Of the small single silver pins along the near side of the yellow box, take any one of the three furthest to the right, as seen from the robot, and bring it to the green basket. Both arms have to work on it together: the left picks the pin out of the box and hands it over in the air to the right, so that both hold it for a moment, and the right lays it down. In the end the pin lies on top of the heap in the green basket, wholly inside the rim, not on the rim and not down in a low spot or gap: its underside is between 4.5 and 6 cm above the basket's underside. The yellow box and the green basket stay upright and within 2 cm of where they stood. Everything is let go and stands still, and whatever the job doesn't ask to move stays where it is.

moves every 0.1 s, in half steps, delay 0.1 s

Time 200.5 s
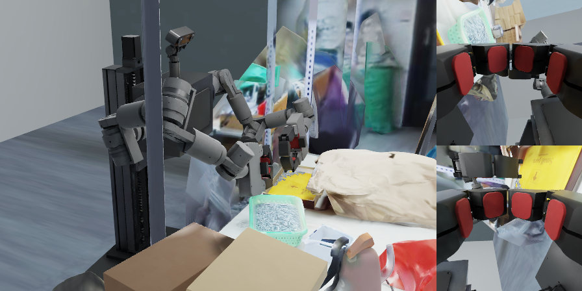C520 R549686694538532587507593463001e468604567 L563681697464506407476403503002e546692831 E500530

R504498494e498498501
R524494473502508499500e489504489
R512498487
R514496482e491502493
R508496493
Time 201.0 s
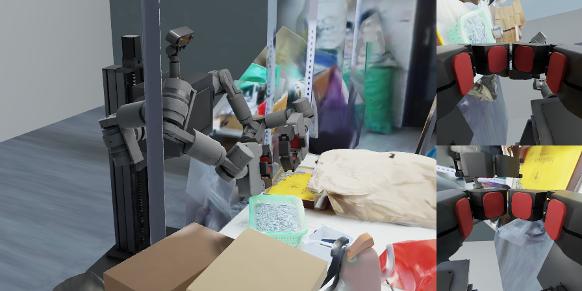C520 R550687694539532586506593463001e468604566 L563681697464506407476403503002e545692832 E500530

R512496487e492500495
R506498493
R510494487e491500493
R504496494
R510492487e491502493
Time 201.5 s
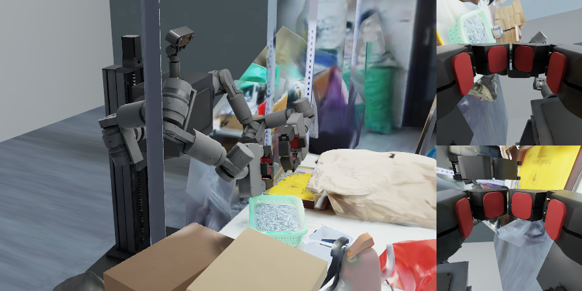C520 R550687694539532586506593463001e468604567 L563681697464506407476403503002e546692831 E500530

R504498494
R515490483e490502491
R508496493
R516490485e491502493
R506496493
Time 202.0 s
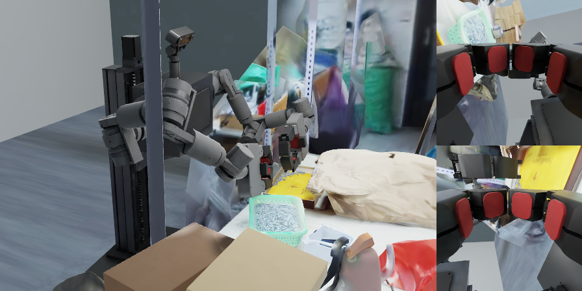C520 R550687693539532586506593463001e468604566 L563681697464506407476403503002e546692831 E500530

R509492490e493502494
R506496493
R511490489e491502493
R506496493
R510490487e491502493
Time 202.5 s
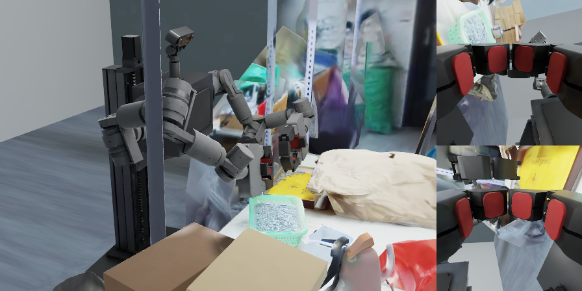C520 R550687693539532586505593463001e468604567 L563681697464506407476403503002e546692831 E500530

R504494494
R506488489e491500493
R504496494
R509488490e491502493
R503496497
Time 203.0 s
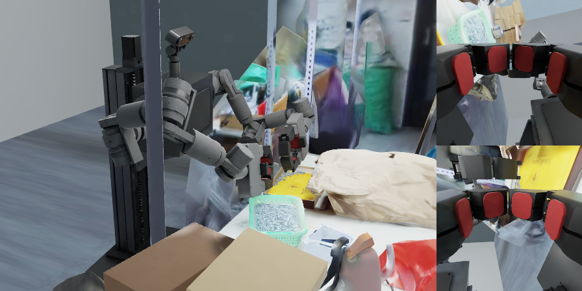C520 R550687693539532586506593463001e468603567 L563681697464506407476403503002e546692831 E500530

R510492492e493504492
R505494496
R511490489e490504491
R503496497
R510494492e493506492
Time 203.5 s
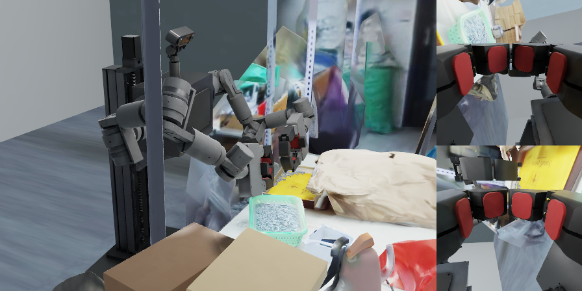C520 R550687693539532586506593463001e468603567 L563681697464506407476403503002e546692831 E500530

R505496496
R508494493e493508492
R505498496
R504496494e492508490
R501498497
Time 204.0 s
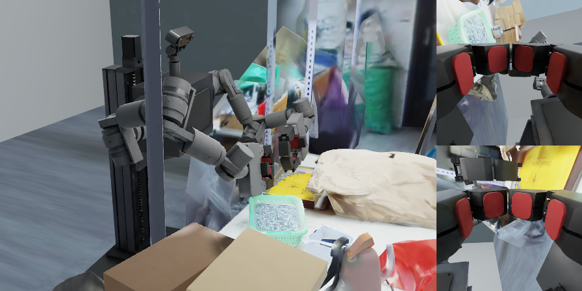C520 R551687692540532586506593463001e468603567 L563681697464506407476403503002e546692831 E500530

R504496494e493508492
R503498497
R502496495e494508491
R501498497
R504496494e494508491
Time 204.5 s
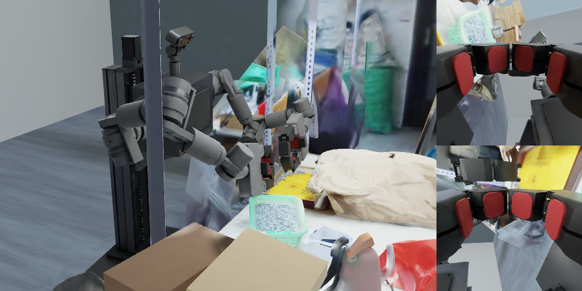C520 R550687693540532586506593463001e468603567 L563681697464506407476403503002e546692831 E500530

R503498497
R506496493e492508490
R502498495
R503498497e496506495
R503498497
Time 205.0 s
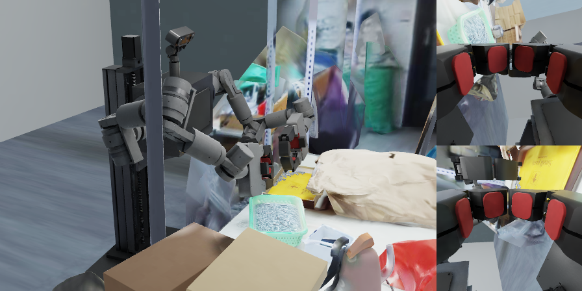C520 R550686693540532586506593463001e468603567 L563681697464506407476403503002e546692831 E500530

R505484507e496506495
R507498491e492508490
R504500494
R507498491e495506493
R503500497
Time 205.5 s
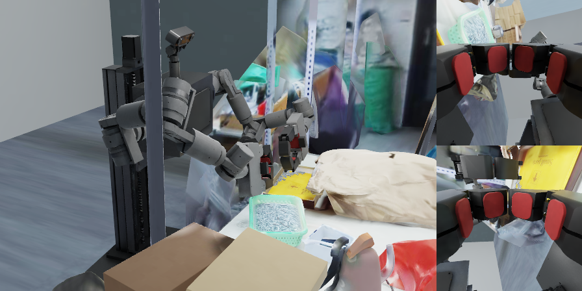C520 R550687693539532586506593463001e468603566 L563681697464506407476403503002e545692832 E500530

R511496489e493506492
R504498494
R512496487e493504492
R506498493
R507494491
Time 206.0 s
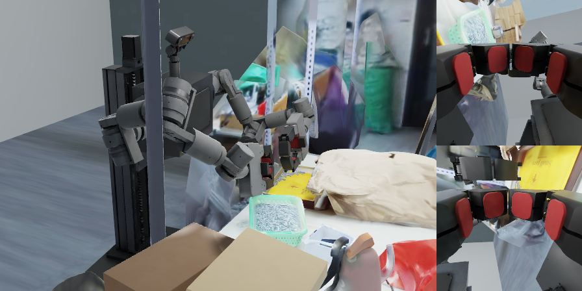C520 R551687693540532586506593463001e468603567 L563681697464506407476403503002e546692831 E500530

R502498495
R507494491e493502494
R505496496
R508492488
R504498494
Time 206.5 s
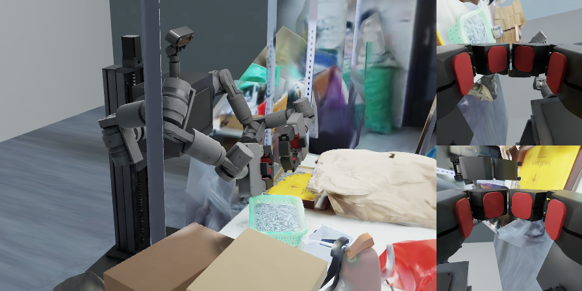C520 R551687693540533586506592462001e468603567 L563681697464506407476403503002e546692831 E500530

R505490490e491500495
R502496495
R505488490e491498495
R502494495
R507488491e491498495
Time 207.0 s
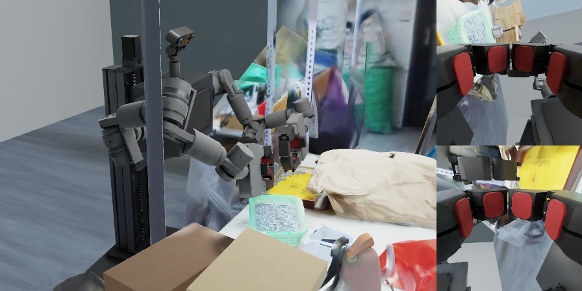C520 R550687693539532586506593463001e468604567 L563681697464506407476403503002e546692831 E500530

R505494496
R508486488e491498495
R504494494
R508484488e491496495
R504494494
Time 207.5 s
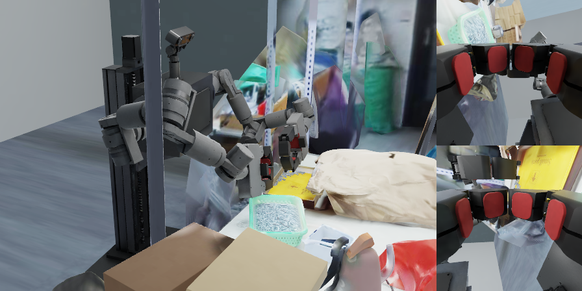C520 R550687694539532586506593463001e468604566 L563681697464506407476403503002e545692831 E500530

R509486490e492494497
R504494494
R509482486e490492495
R502492495
R516480481e488492496
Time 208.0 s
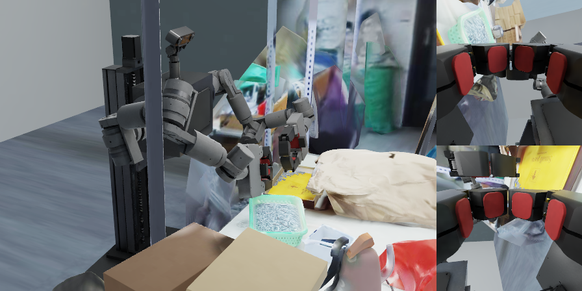C520 R548689695537533587506593463001e469604567 L563681697464506407476403503002e545692832 E500530

R521476481501506497500e488492496
R510490492
R513488489e492496497
R504496494
R518488486e494498496
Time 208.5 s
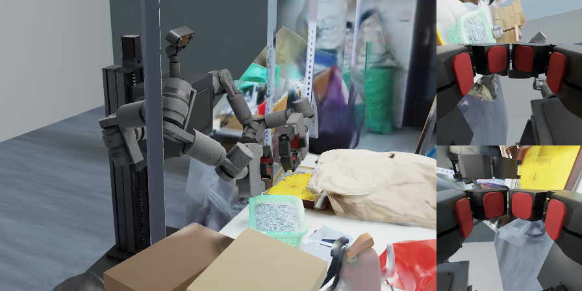C520 R548688694538532587505593463001e468604567 L563681697464506407476403503002e545692832 E500530

R506494493
R519488484e494498496
R510494492
R520486486e494498496
R512494491
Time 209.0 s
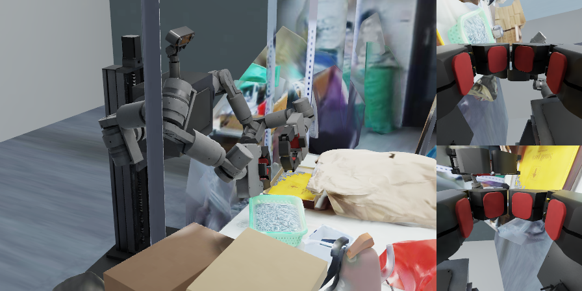C520 R550687693539532586505593463001e468604566 L563681697464506407476403503002e545692831 E500530

R511488489
R505496496
R511486489e492498497
R504494494
R513488489e494498496
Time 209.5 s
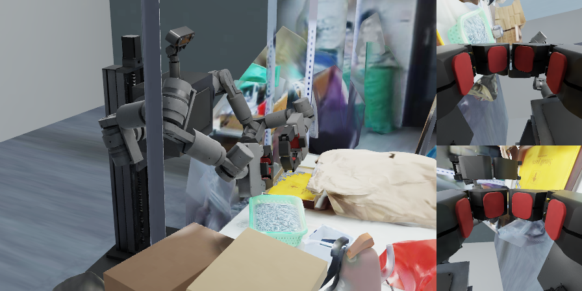C520 R549687694539532586505593463001e468604566 L563681697464506407476403503002e546692831 E500530

R503496497
R518490485e494498496
R508496493
R521486481e491496495
R506492493
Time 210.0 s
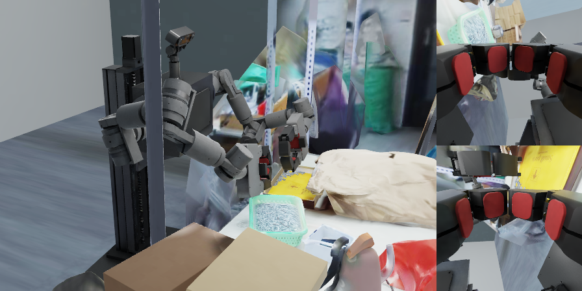C520 R549687694539532586505593463001e468604566 L563681697464506407476403503002e546692831 E500530

R518488485e492498497
R508494493
R521488481e491498495
R512494491
R518490485e494498496
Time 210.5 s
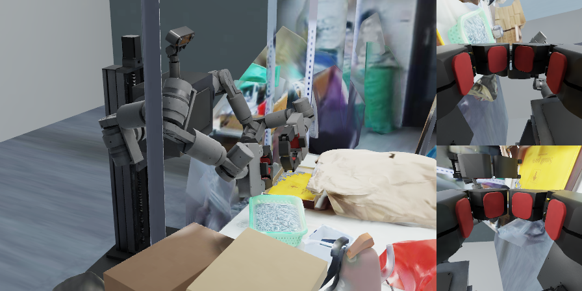C520 R549687694538532587505593463001e468604567 L563681697464506407476403503002e545692832 E500530

R510494492
R515492488
R504494494
R521490481e491498495
R510496492
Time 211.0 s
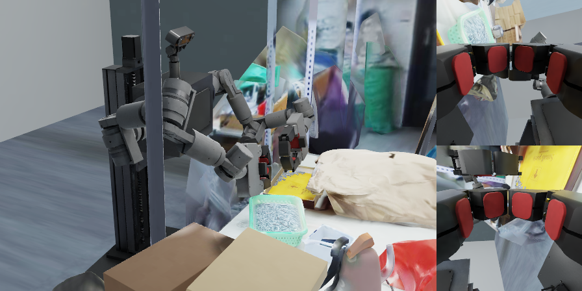C520 R549687695538532587505593463001e468604566 L563681697464506407476403503002e546692831 E500530

R521490481e492496497
R508494493
R513496489
R506496493
R513490484e492496497
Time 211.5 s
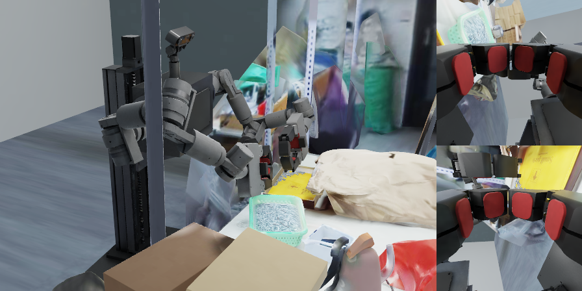C520 R549687694539532586505593463001e468604566 L563681697464506407476403503002e546692831 E500530

R504496494
R515488483e492496497
R507494491
R512490487
R503498497
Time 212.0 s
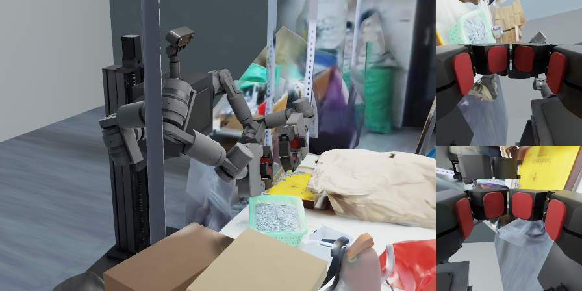C520 R550688694539532586505593463001e468604566 L563681697464506407476403503002e545692832 E500530

R513486484e492494497
R506494493
R513484484e492494497
R504492494
hold
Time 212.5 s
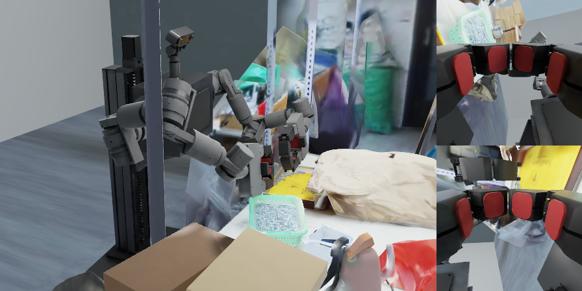C520 R550687694539532586505593463001e468604566 L563681697464506407476403503002e545693832 E500530

R511490489
R513488489
R505498496
R514486486e492496497
R506494493
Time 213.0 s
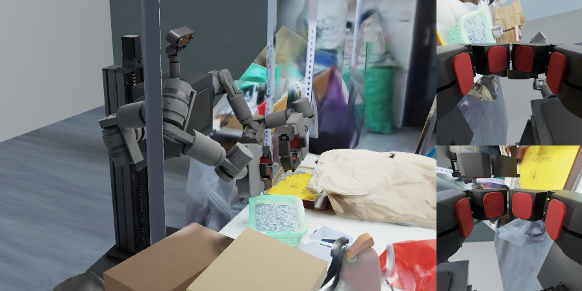C520 R549688694539532586505593463001e468604566 L563681697464506407476403503002e545693832 E500530

R518486485e492496497
R506492493
R515488490
R507494495
R525474486499506498500e488478502 L500502500
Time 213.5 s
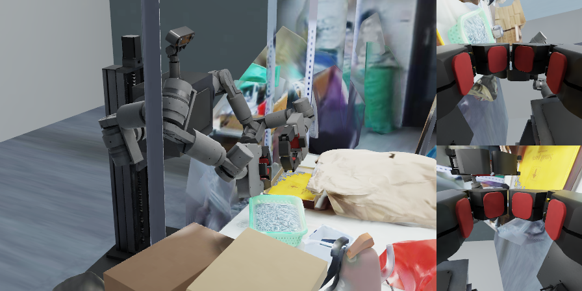C520 R548688694538532587505593463001e468604567 L563681697464506407476403503002e545693831 E500530

R511472502494504500500 L500504500
R500500500500500500500 L500500500 B500500500
R500500500500500500500 L500500500
R499504496
R506490500
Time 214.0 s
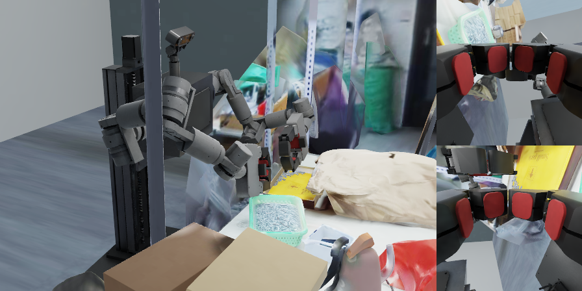C520 R550686694539534585505592461001e468602567 L563681697464506407475403503002e545693831 E500530

hold
hold
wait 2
R500490504496488501500 L500502500
R500478511494478502500 L500504500
R497484510493480498500 L500504500
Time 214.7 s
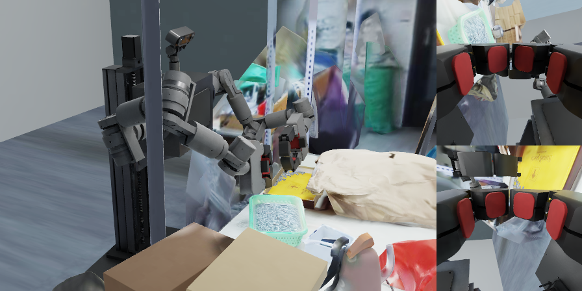C520 R550684694533536587506591460001e469598571 L563681697464506407475403503002e545693831 E500530

R496482512494488500500 L499504498498500501499
R498482511492492501500 L499506498
R498482511494492500500 L498506501
R500482511496498501500 L498504501498502501499
R499484509496502501500 L499504498
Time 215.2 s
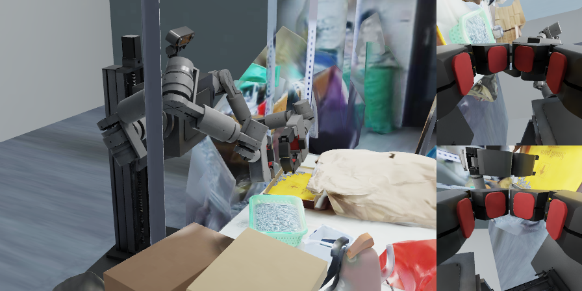C520 R550680698526541588509589456001e472589580 L563683697464505407476403504002e545693831 E500530

R499484509494504500500e488460530
R501486508496504500500e489460532 L500502500
R501486508496506501540 L500504500
R500488506496508501540
R501488504496508500540
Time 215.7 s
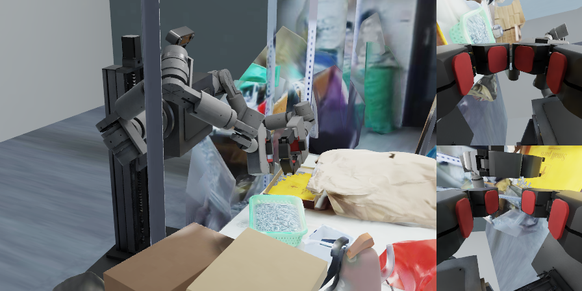C520 R549676700529544585506587452046e469581586 L563683697463504407476403505002e544694831 E500530

R501490504497506499540 L500502500498500501499
R501490504498506501540 L498504501
R501492504498506501529e488476524
R501494504498504501514e492478524
R500496504498504501500
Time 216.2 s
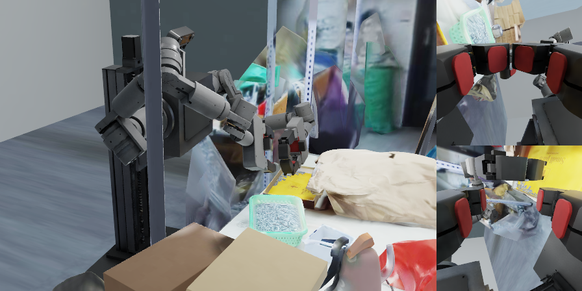C520 R550674700534546582503586450106e465576590 L563684697463504407476403505002e544694830 E500530

R499494503 L502502499
R501494502498504501500
R501494502498506501500e490482519
R501494502 L499500498
R501494504500504500500 L499502498
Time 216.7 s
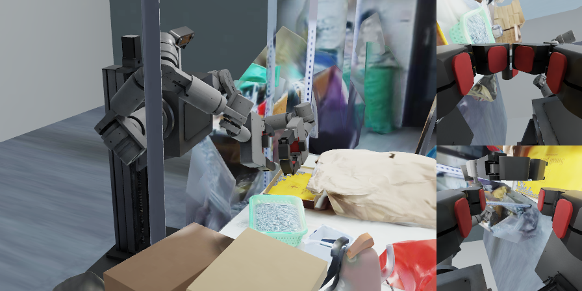C520 R550672701536547580501586449106e463572593 L563684697463504407476403505002e544694830 E500530

R499496503
R499496503498504501500
R501496502e491484521
R503496501497504499500 L500502500
R501496502
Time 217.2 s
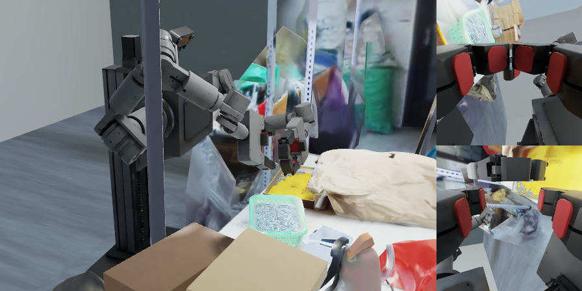C520 R550672701539549578499585448106e461570596 L563684697463504407476403506002e544694830 E500530

R501494502498504501500 L500502500498500501499
R501496502
R499496503
hold
hold
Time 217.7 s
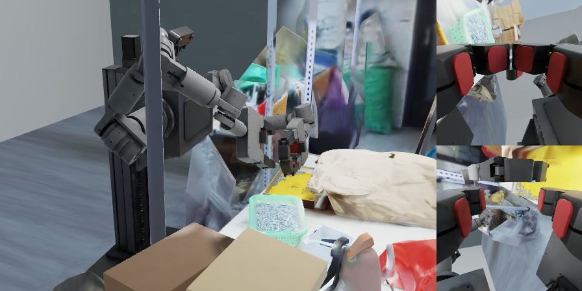C520 R550671702540549577498585447106e459568598 L563685697463503407476403506002e544694830 E500530

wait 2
R504500505
R505500509
R504502509
R504500509
R505500509
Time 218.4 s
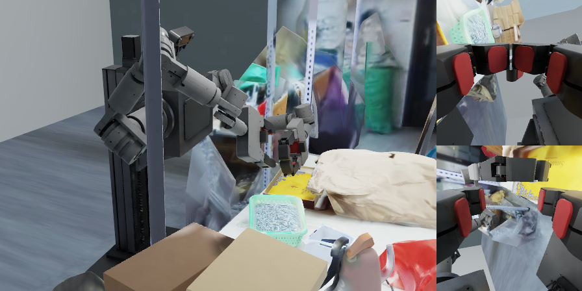C520 R551671704540550577498585447106e460568600 L563684697463503407476403506002e544694830 E500530

R503500507
R502500506e502494516
R502500506e501494519
R504500505
R503500503
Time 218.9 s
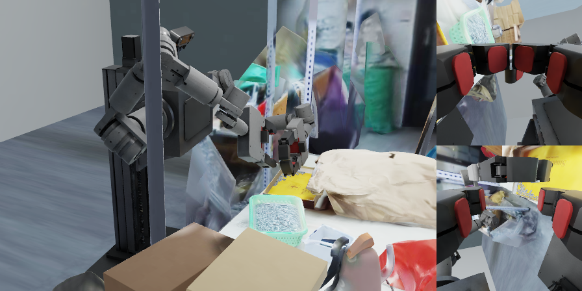C520 R552671705540550577497585447106e461568602 L563684697463503407476403506002e544694830 E500530

R501500504
R501500504
R503500503
R503500503
R501498504
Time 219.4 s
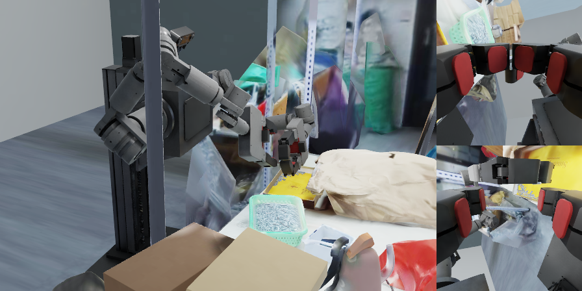C520 R552671706540550577498584447106e462568603 L563684697463503407476403506002e544694830 E500530

R502498506
R504500505
R503500503
R501500504e501496513
R503500501e499496513
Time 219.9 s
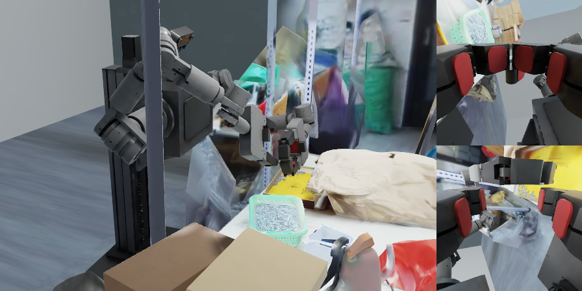C520 R553671707540550577497585447106e462568604 L563684697463503407476403506002e544694830 E500530

R503500501
hold
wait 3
R502500499
R504498500
R504498499
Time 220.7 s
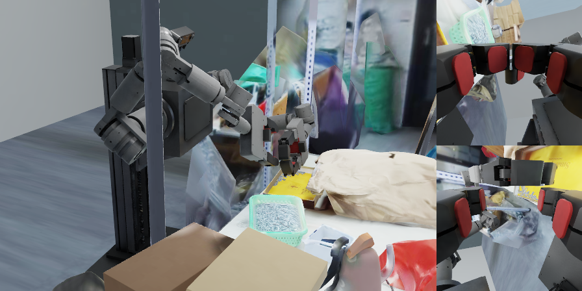C520 R554671707540549577498585447106e463567605 L563684697463503407476403506002e544694830 E500530

R504498499
R504500499
R504500500
R506500498
R506498498
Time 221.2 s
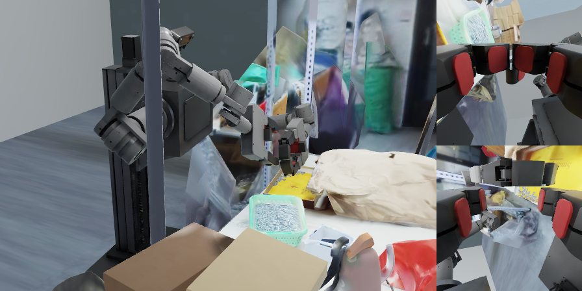C520 R554670708540549577498585447106e463567606 L563684697464503407476403506002e544694830 E500530

R506498498
hold
hold
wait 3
R500502500
R500504500
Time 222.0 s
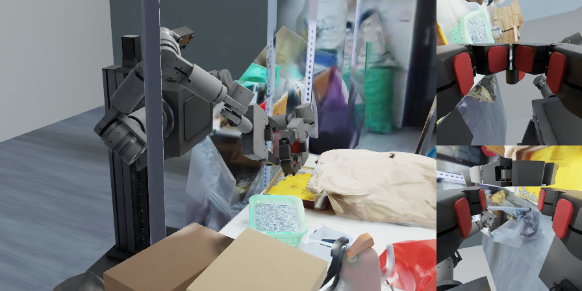C520 R555670708540550577498585447106e463568606 L564684697464503407477403506002e544694830 E500530

R501504497
R503502497
R504500499
R504500499
R506500498
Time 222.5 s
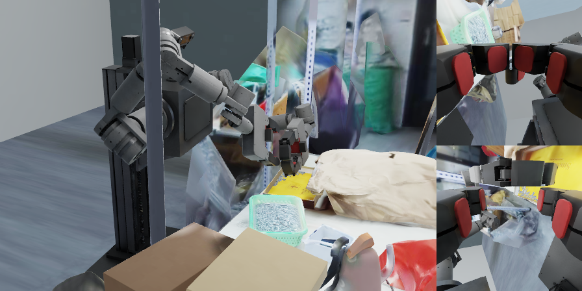C520 R555671707539549578498585447106e464568606 L564684697464503407477403506002e544694830 E500530

R506500498
R504500499
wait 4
R500500500
R498500501
R498502501
